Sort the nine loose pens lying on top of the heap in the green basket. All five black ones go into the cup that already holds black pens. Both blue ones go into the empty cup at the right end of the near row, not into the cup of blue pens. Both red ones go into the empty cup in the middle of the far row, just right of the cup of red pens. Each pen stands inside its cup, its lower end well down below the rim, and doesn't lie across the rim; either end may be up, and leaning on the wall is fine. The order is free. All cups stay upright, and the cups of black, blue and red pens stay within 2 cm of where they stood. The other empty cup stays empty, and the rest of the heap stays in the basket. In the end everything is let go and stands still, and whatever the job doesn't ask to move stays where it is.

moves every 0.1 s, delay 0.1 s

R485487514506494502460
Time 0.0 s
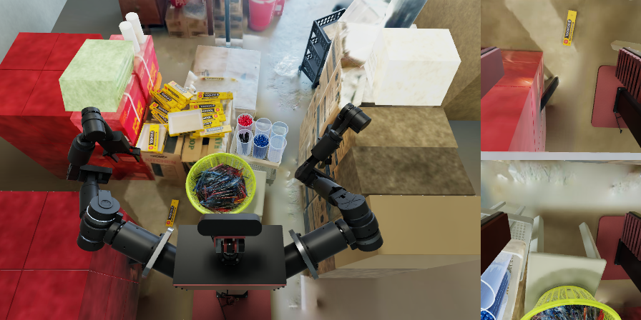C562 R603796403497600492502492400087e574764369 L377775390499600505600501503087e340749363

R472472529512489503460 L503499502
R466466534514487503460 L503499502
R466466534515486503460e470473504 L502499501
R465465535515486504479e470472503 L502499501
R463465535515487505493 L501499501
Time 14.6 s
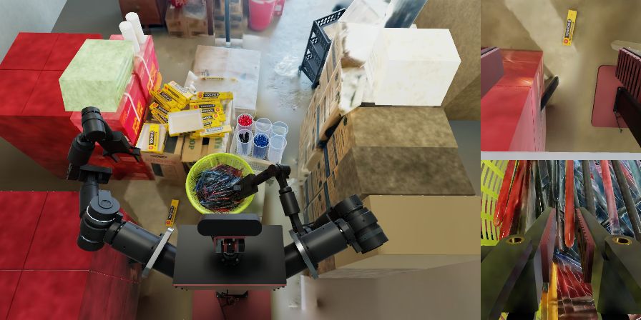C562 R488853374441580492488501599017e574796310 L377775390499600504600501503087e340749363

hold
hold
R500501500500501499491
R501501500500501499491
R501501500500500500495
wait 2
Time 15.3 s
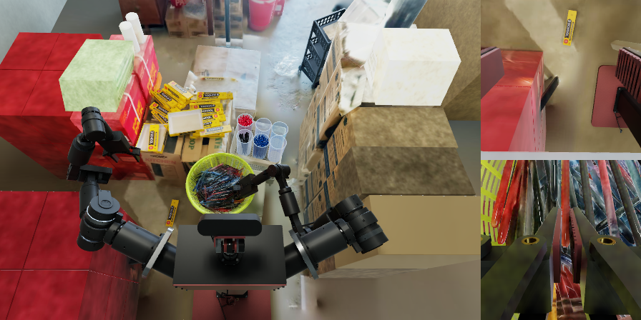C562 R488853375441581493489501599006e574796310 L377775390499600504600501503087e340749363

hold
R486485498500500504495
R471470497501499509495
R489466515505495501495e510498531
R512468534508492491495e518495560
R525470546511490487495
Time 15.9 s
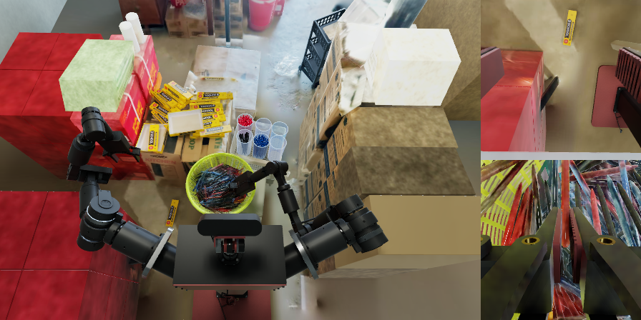C562 R483843377440579493485498599006e574794316 L377775390499600504600501503087e340749363

R524468545511490487495
R523467545510490487495e506474564
R522467546510490488495e507469562
R524468546510490487495
R523469544509491487495
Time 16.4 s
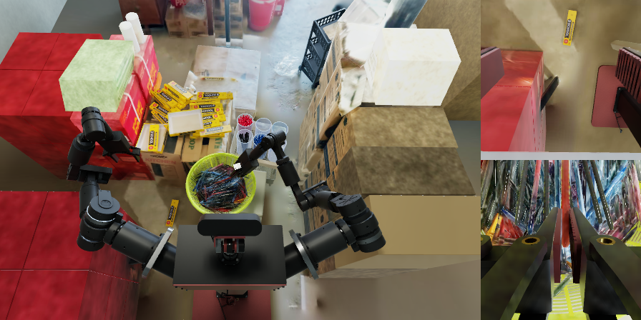C562 R496828399461592499466487593006e578783347 L377775390499600504600501503087e340749363

R522467545510490487495
R523467545510490488495
R523467544510491488495
R523468544509492487495
R523468544509491487495
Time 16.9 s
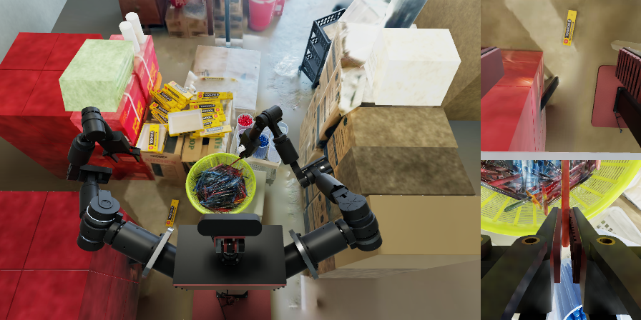C562 R508813421482598509446482582006e576765367 L377775390499600504600501503087e340749363

R523467544510491487495
R523467543510491487495
R523467543509491488495
R523467544509491488495
R523467544510491487495
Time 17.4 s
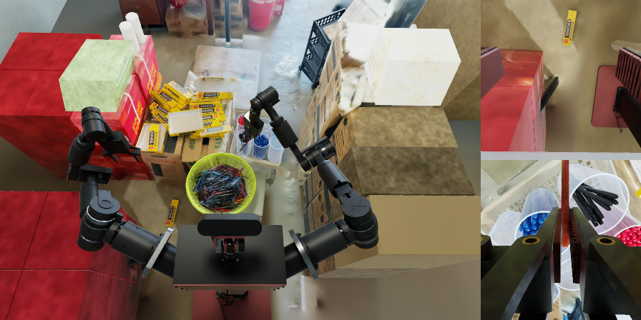C562 R520798442502597524428485568006e575746377 L377775390499600504600501503087e340749363

R523467543510491487495
R523467543510491488495
R523467543509491488495
R524468543509492487495
R523467543510492488495
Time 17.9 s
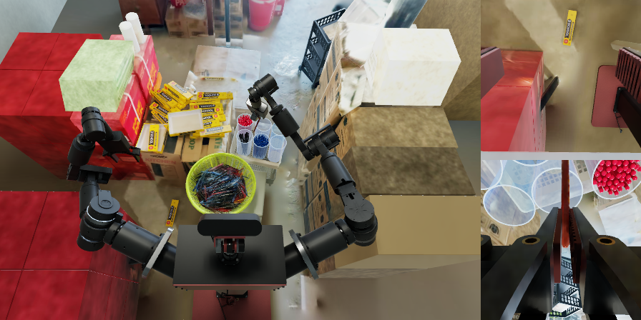C562 R532782464518589542414493551006e575732382 L377775390499600504600501503087e340749363

R523467543510491488496
R514480525506495493495
R504494507
hold
hold
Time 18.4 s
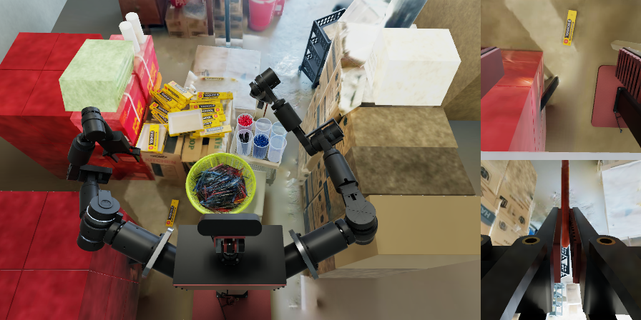C562 R540772478525581553410500543006e576727383 L377775390499600504600501503087e340749363

hold
R499528504e500513498
R499592507e502544491
R501643500e504568482
R504628489e504558481
R503559490e501525490
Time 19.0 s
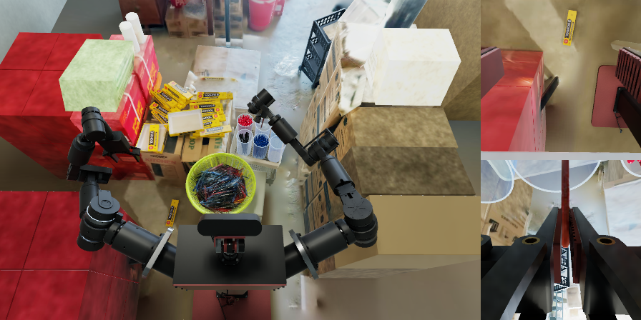C562 R540809479525581553410499544006e577742380 L377775390499600504600501503087e340749363

R500514496
hold
hold
hold
R500506501
R501512501
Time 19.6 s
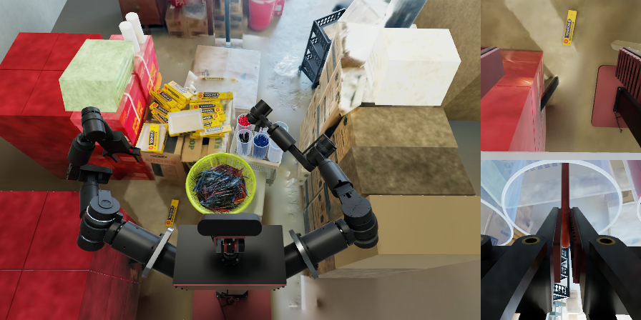C562 R539819477525581553410500543006e578748377 L377775390499600504600501503087e340749363

R503515500
R503515499
R502515499
R501511500
R501505500500500500514
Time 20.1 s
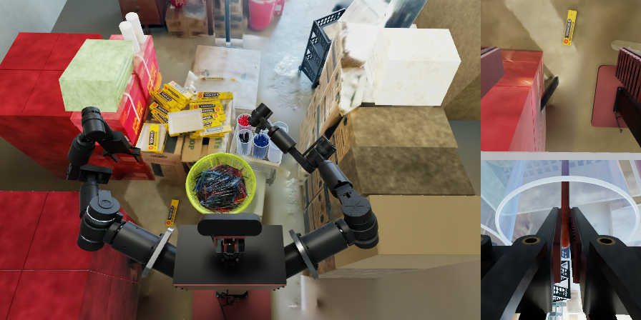C562 R541825478525581553410500543006e578750376 L377775390499600504600501503087e340749363

R500501500500500500509
R501500500500500500508
hold
hold
hold
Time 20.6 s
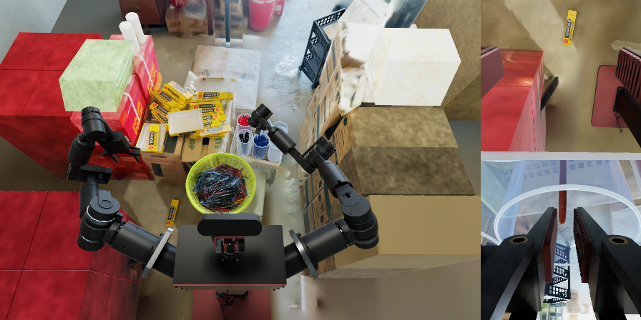C562 R541826478525581553410500543014e578750376 L377775390499600504600501503087e340749363

R500478499
R500455499
R489454484
R480464466
R475468457
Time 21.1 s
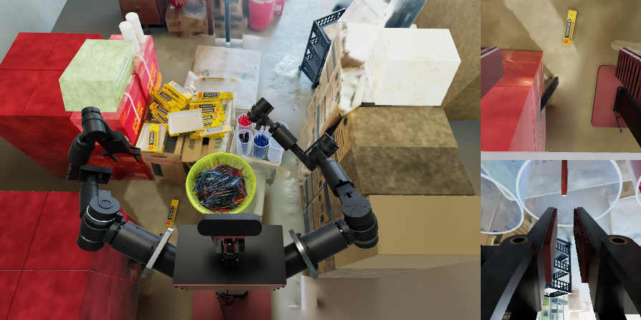C562 R539811473525581553410500544014e580747378 L377775390499600504600501503087e340749363

R476470458
R475469457
R474469457
R484481475
R494493493
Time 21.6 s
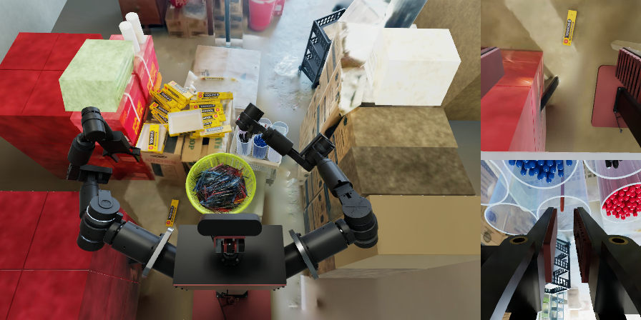C562 R527797452525581553410500543014e576747377 L377775390499600504600501503087e340749363

hold
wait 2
R495508494498500502500e499504498
R483529479493500507500e498517492
R467554457487501515500e498534482
R455570436481503521500e498547472
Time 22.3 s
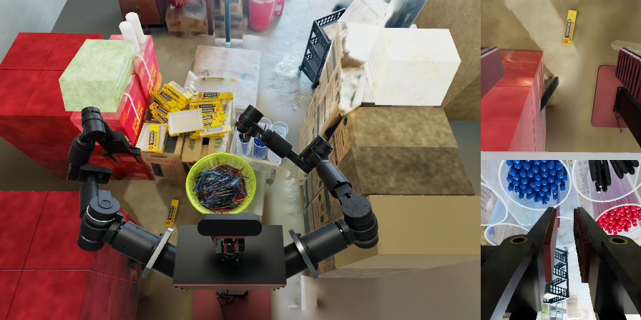C562 R522803445519586547410496544014e575752374 L377775390499600504600501503087e340749363

R448576420476507526500e499556462
R448569413473512529500e500558452
R451559412472516531500e503559443
R460546420472521530500e504554438
R472532436474524526500e504544438
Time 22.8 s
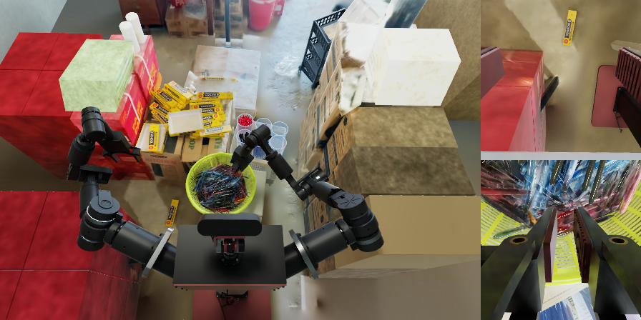C562 R496836405477597507429478567014e575778353 L377775390499600504600501503087e340749363

R482524451476525523500e504535440
R492517467480523518500e503526447
R500512479485519513500e502517459
R502507489491512508500e501510474
R501503496496505503500e500503490
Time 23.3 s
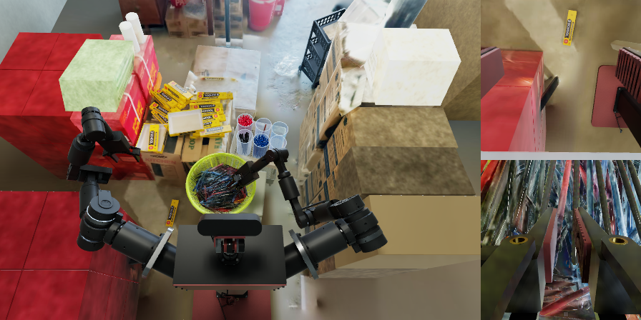C562 R490846386445583491467489594014e576793328 L377775390499600504600501503087e340749363

hold
hold
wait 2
R504505502499501499500e500500501
R510513504495504499500e500500502
R512515504494505499500e500500502
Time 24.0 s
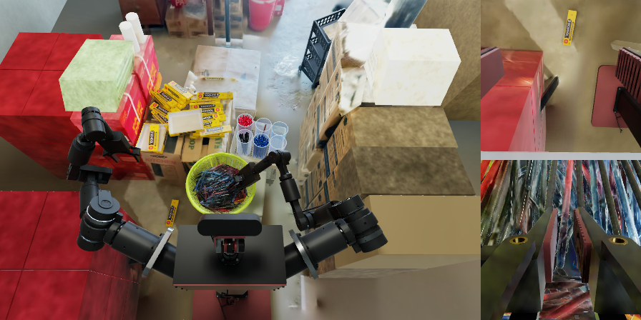C562 R491848386444582490471492595014e576793325 L377775390499600504600501503087e340749363

R507508503497503500500e500500501
R501502501
hold
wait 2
R503504500498501499500e499499501
R507510500495503499500e499499502
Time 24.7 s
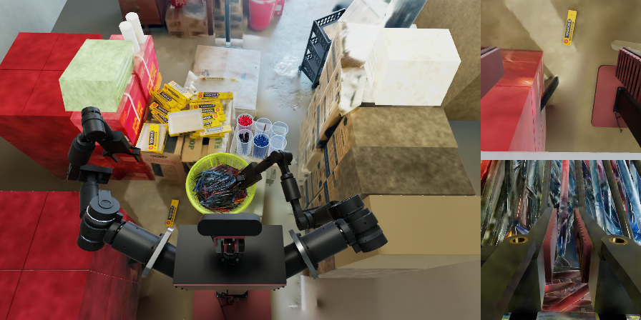C562 R493851387444582489475496597014e576793326 L377775390499600504600501503087e340749363

R508512500495503499500e500500501
R504506500e500500501
hold
hold
hold
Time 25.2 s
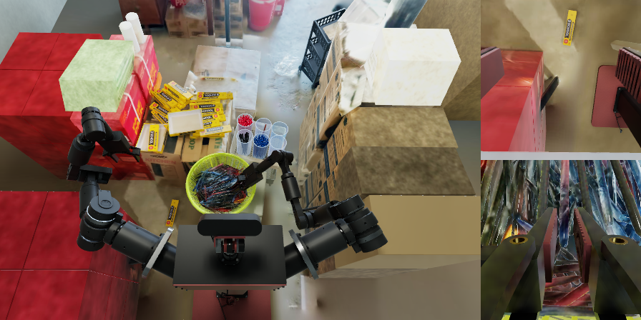C562 R495853387444582487478501597014e576793326 L377775390499600504600501503087e340749363

hold
R501501500500500500494
R501501500500500500494
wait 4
R486486496501499505494
R471471493501499510494
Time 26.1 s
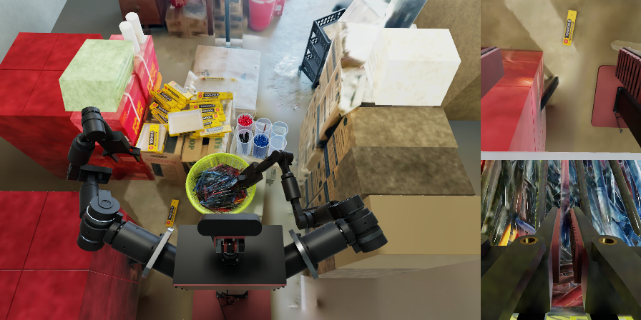C562 R494853387443581487478500598007e576793328 L377775390499600504600501503087e340749363

R488464512505495502495e510494524
R512464532509492491494e517486551
R524465544512490487495
R524465544512490487494
R522464543511491487495
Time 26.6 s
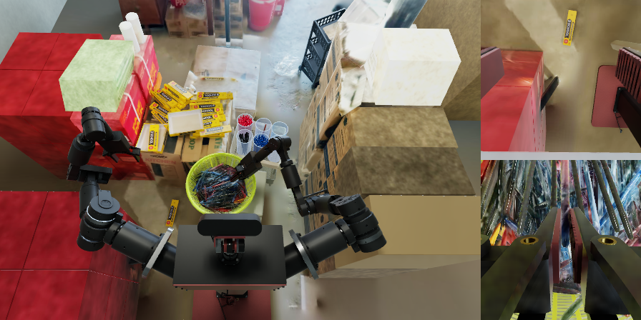C562 R495836397450586490466492594007e578787342 L377775390499600504600501503087e340749363

R522464543511491487495
R522463543512491487495
R522463543512491487494
R522463543511491487494
R522464542511492487495
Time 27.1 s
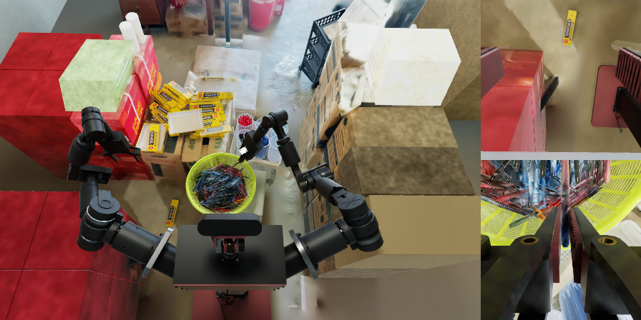C562 R507819418473596501447484584007e577770363 L377775390499600504600501503087e340749363

R523463543511491486495
R523462543511491486495
R523462543511492487495
R522462542511491487495
R522463542511491487495
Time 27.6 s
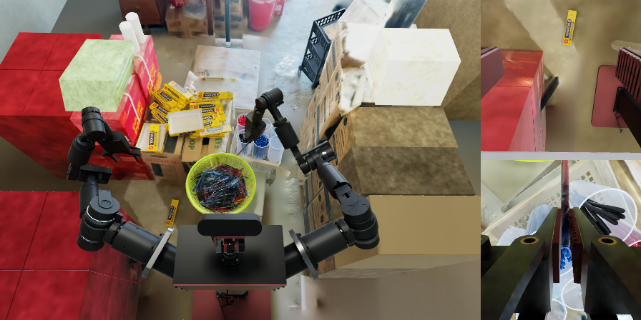C562 R519801439496598517430485570007e575750376 L377775390499600504600501503087e340749363

R522463543511492487495
R523463542511492487495
R522462542511491487495
R522463542511491487495
R522463542511492487495
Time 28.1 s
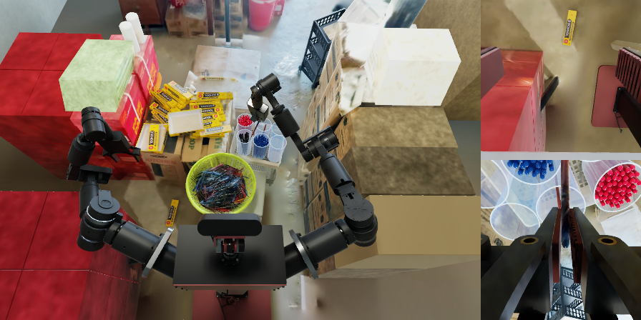C562 R531783461514592536416492554007e574734381 L377775390499600504600501503087e340749363

R522463541511492488495
R522463540511492488495
R514477524507495493495
R504493507502499498495
hold
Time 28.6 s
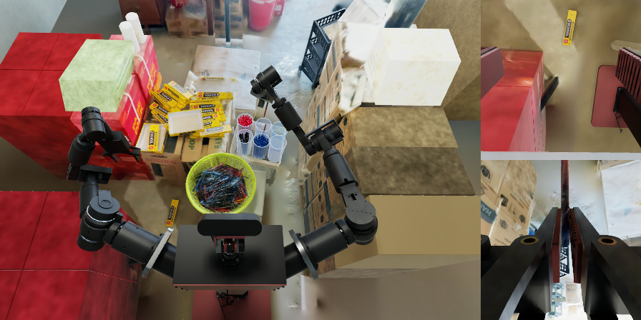C562 R541769478525581553410500543007e576725383 L377775390499600504600501503087e340749363

hold
hold
hold
R499516503e500508499
R498558509501500499495e500528495
R500605509e502550488
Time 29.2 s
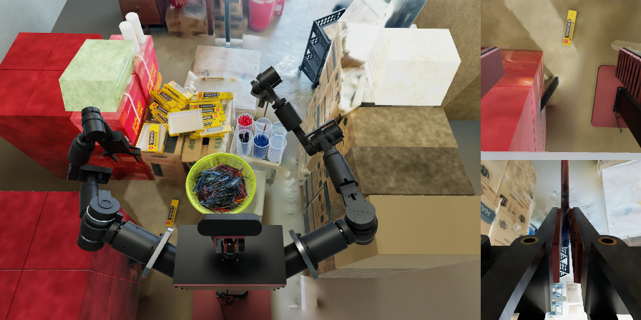C562 R541774479525581553410499543007e576728383 L377775390499600504600501503087e340749363

R501633499e503561482
R503628489e504556480
R502589487498499500495e503538484
R502539492e502517492
R500509497
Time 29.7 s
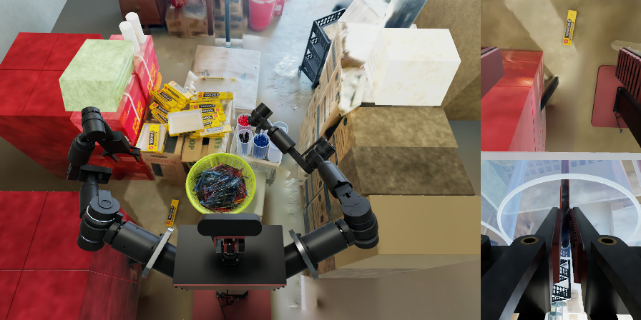C562 R541825478526581552410501543007e577751376 L377775390499600504600501503087e340749363

hold
hold
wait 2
R500499500500500500514
R500499500500500500512
R500500500500500500510
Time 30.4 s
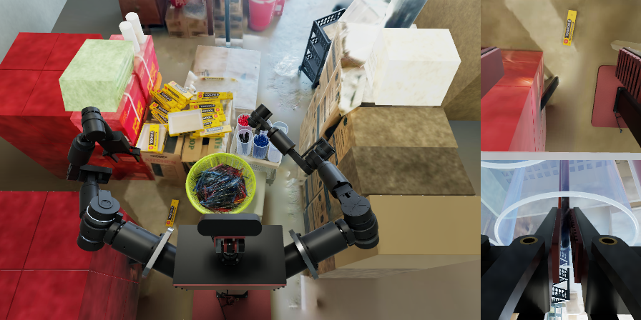C562 R540826477525581553410500543011e577752375 L377775390499600504600501503087e340749363

hold
hold
hold
hold
R500478500
R500455501
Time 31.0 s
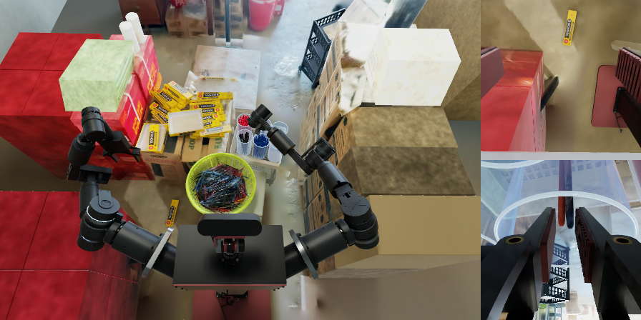C562 R541825477525581552410500543017e577751375 L377775390499600504600501503087e340749363

R490453484
R481464465
R477469456
R476470456
R476470457
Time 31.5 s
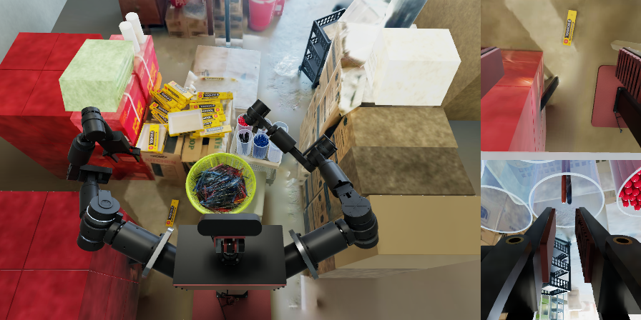C562 R535805464526581552410500544017e578749377 L377775390499600504600501503087e340749363

R476469457
R485481474
R494495493
hold
hold
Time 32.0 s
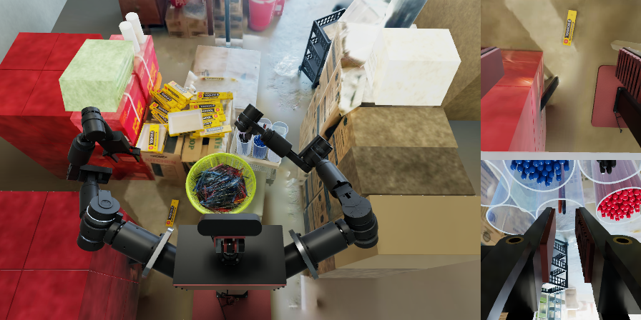C562 R526795450525581553409500543017e574749375 L377775390499600504600501503087e340749363

R496508495498500502500e500505498
R483530479493500508500e499518491
R467557456487502515500e499535481
R455574434481504522500e498548470
R448581416476508527500e500558457
R449574409473513529500e500559448
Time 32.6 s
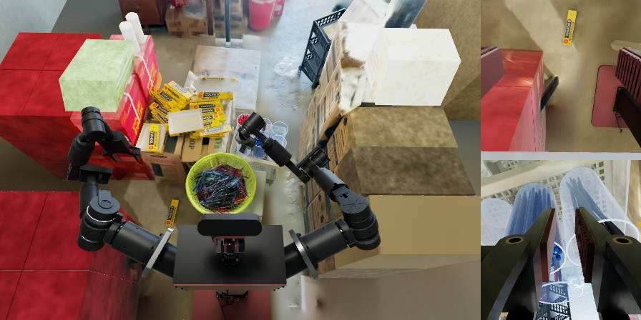C562 R512819430505594534414487549017e574763366 L377775390499600504600501503087e340749363

R451563406471518531500e501558438
R460549415471523530500e503552433
R470535429472526527500e503543432
R482525446475527523500e503533435
R493518462479525518500e502523443
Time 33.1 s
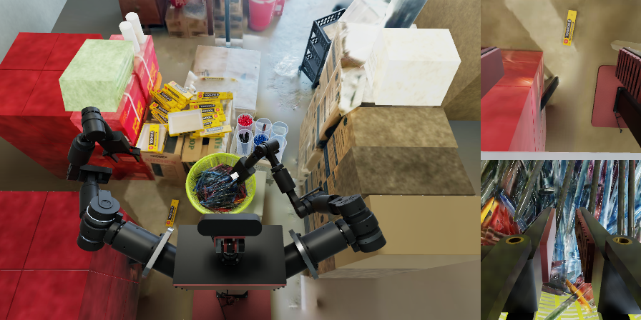C562 R491845390459591495450482585017e575788337 L377775390499600504600501503087e340749363

R500513476484521512500e501515456
R502508487490513507500e500507474
R501504494496504503500e500503490
hold
hold
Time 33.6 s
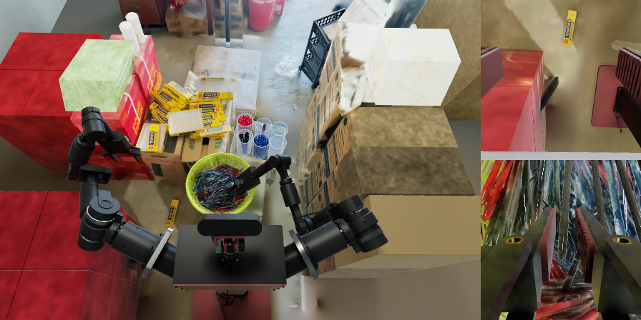C562 R491849381443582490475495597017e576795320 L377775390499600504600501503087e340749363

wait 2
R504505501499502499500e500500500
R511515502495504498500e500500501
R512517501494504498500e499500502
R507510501497502499500e500500501
R502503500
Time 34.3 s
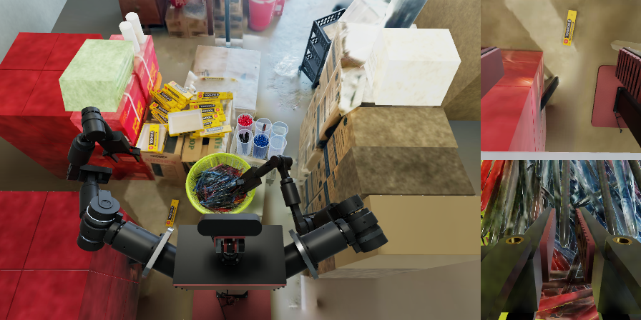C562 R493853381444582488479500598017e575795320 L377775390499600504600501503087e340749363

hold
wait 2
R501501500500500499491
R500501500500500499491
R500500501500500500495
R500500500
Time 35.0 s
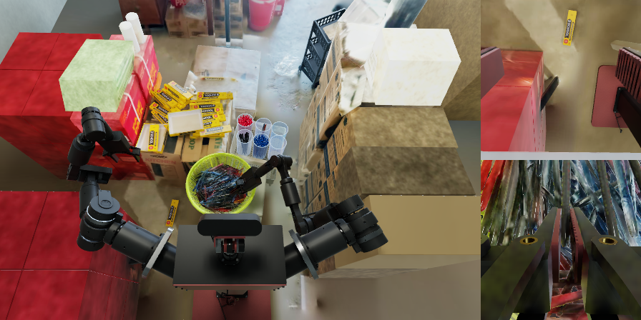C562 R493853381444582488479500598007e575794320 L377775390499600504600501503087e340749363

hold
hold
R486486497500500504493
R472471494501499509493
R485467509506495502494e510497522
R505471526510492492494e518491547
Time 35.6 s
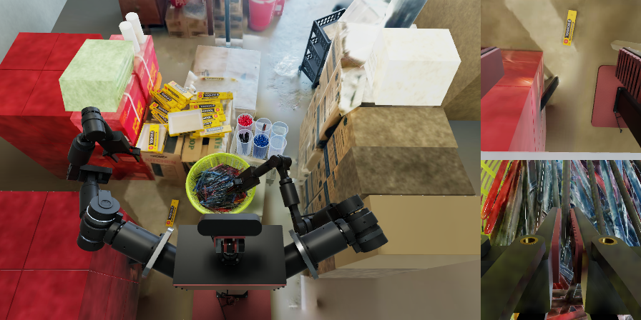C562 R488847381440579488478498597007e574793322 L377775390499600504600501503087e340749363

R514471536514489487494
R513470536514489487494
R512470536513490488494
R513470536513490489494e503474546
R513470536513490488494e503472544
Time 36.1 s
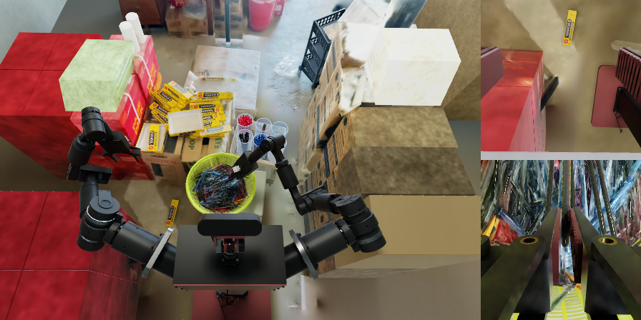C562 R493832397458591498459483590007e576785343 L377775390499600504600501503087e340749363

R514471536513490488494
R512470536513491488494
R512470535512491488494
R512469536512490488494
R513470535512491488494
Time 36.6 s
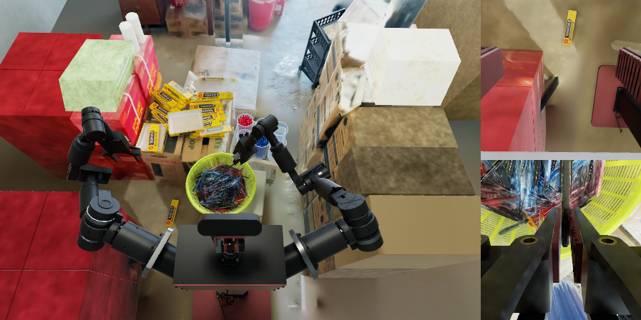C562 R500818415477596513439476576007e575771361 L377775390499600504600501503087e340749363

R513469535513491488494
R512469535513491488494
R513470536513491488494
R513470536513491488494
R513469535513491488494
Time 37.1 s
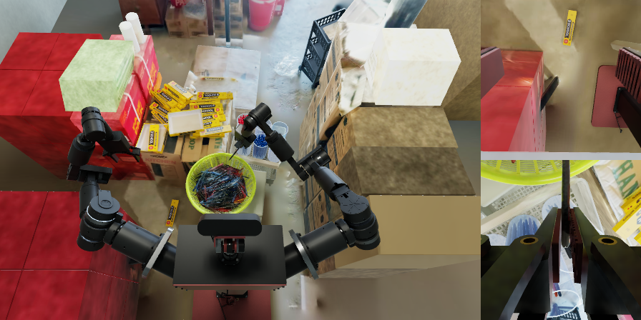C562 R506803432494595532422476557007e573757371 L377775390499600504600501503087e340749363

R513470534512491489494
R513469535512491489494
R513469535513491488494
R512470534513491488494
R512470535513491489494
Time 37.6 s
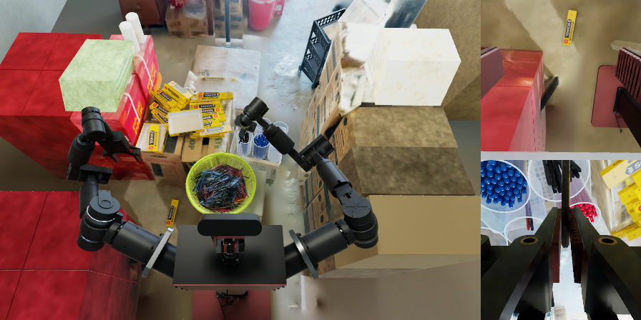C562 R513788450506585552409484537007e574746377 L377775390499600504600501503087e340749363

R508482521507495494494
R504494507
hold
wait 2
R497520502e499509496
R491567505500501500494e498529486
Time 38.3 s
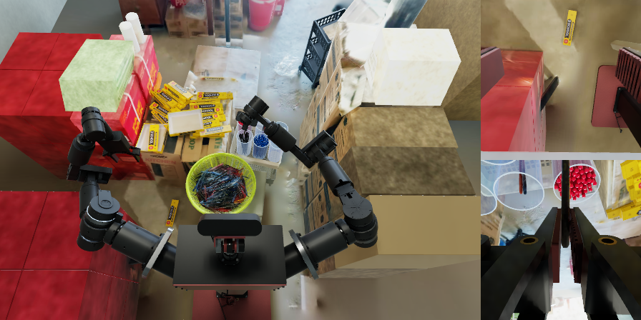C562 R516783458509580560405488530007e576744378 L377775390499600504600501503087e340749363

R489604502e498543478
R492589496e499536480
R498545494e500518489
R499511498
hold
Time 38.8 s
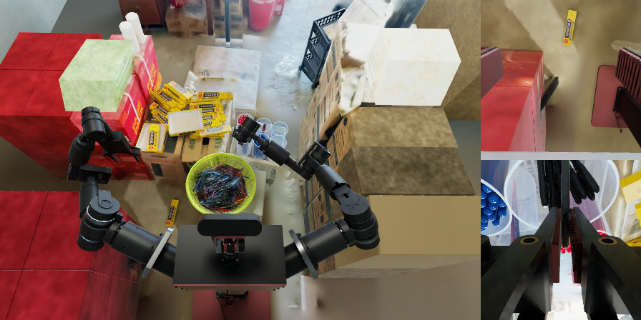C562 R512816458510580559406488531007e576757371 L377775390499600504600501503087e340749363

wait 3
R500505500
R499511500
R499515500
R500516499
R499515499
